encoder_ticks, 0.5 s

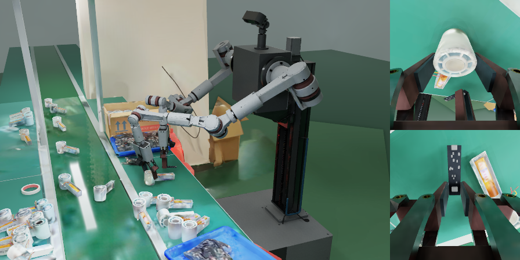R joints 150 -99 -129 -62 32 114 -113, 481 -30 58, 0 0 -100, 39 92 0, 19. L joints -145 -104 143 -41 -53 91 -71, 568 35 46, -25 -19 -95, 46 -89 5, 55. Camera 942 1677 880, -32 -88 -34, -94 34 0
3757,920,582,1341,2417,3347,757,19,402,868,3677,1580,1444,3087,1244,55

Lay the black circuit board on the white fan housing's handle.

3767,909,573,1350,2414,3333,698,17,402,868,3677,1580,1444,3087,1244,50
